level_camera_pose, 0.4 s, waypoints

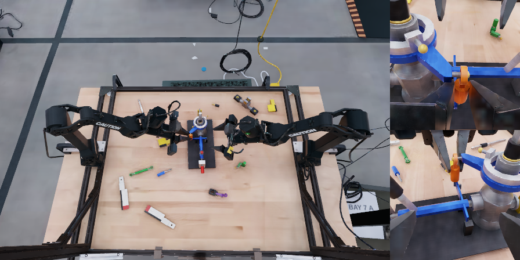R 63 915 366, -87 48 14, 18 2 98, 78. L -43 927 379, 86 51 -2, -1 -1 -100, 13. Camera 1023, -2 92 40, 100 2 0
R516729341413548514518502598078 L489732345586551498499499400013

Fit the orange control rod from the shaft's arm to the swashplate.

R516728342413548515518502598079 L489732346586551501501499400000
